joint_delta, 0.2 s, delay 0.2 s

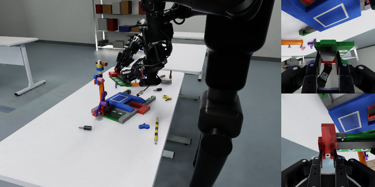R joints 82 -8 -9 52 95 -30 -11, 518 2 161, 38 50 -78, -80 60 0, 23. L joints -99 7 56 -101 -119 -36 -29, 429 77 139, 69 -40 -61, 60 78 16, 28. Camera 28 912 470, 34 -85 -40, -93 -37 0

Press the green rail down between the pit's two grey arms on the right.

R500500500500500500500490 L501496489520489515514472
